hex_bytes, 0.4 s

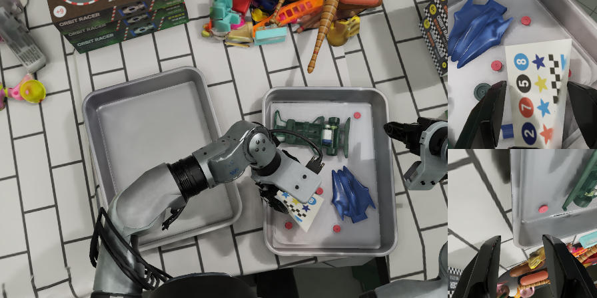R 314 713 174, -26 86 44, -96 -29 0, 34. L 126 728 50, 52 72 -46, -63 -4 -78, 55. Camera 779, 0 98 18, 100 0 0

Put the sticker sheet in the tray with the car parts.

8008008008008008009697D87F18547CE80984B5A4
